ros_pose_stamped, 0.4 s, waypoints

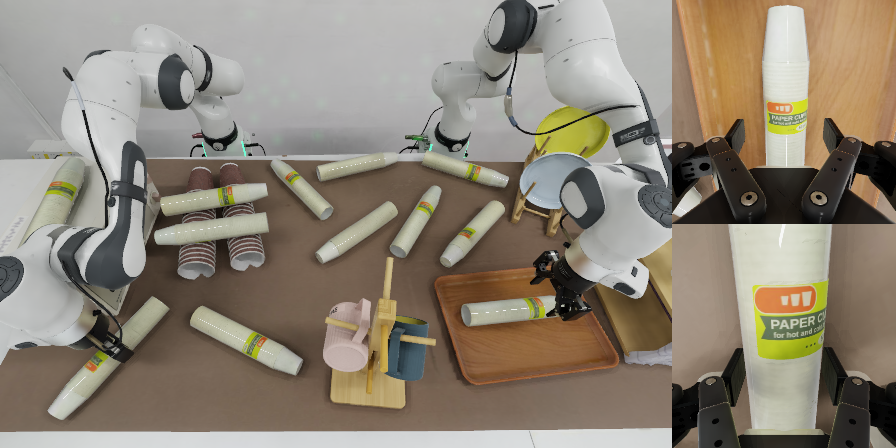R 749 -507 23, 0 0 -100, -52 -85 0, 61. L 670 456 85, 0 0 -100, 100 9 0, 76. Camera 976 -44 797, -59 3 -81, 2 100 2
right_pose: {position: {x: 0.7488, y: -0.5066, z: 0.0228}, orientation: {x: 0.963, y: -0.271, z: 0.001, w: 0.002}}
right_gripper: {position: 0.0609}
left_pose: {position: {x: 0.6697, y: 0.4560, z: 0.0854}, orientation: {x: -0.675, y: -0.738, z: 0.000, w: 0.002}}
left_gripper: {position: 0.0758}

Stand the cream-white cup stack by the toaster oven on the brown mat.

right_pose: {position: {x: 0.7488, y: -0.5045, z: 0.0388}, orientation: {x: 0.964, y: -0.267, z: -0.001, w: 0.004}}
right_gripper: {position: 0.0059}
left_pose: {position: {x: 0.6697, y: 0.4560, z: 0.0854}, orientation: {x: -0.675, y: -0.738, z: 0.001, w: 0.002}}
left_gripper: {position: 0.0762}
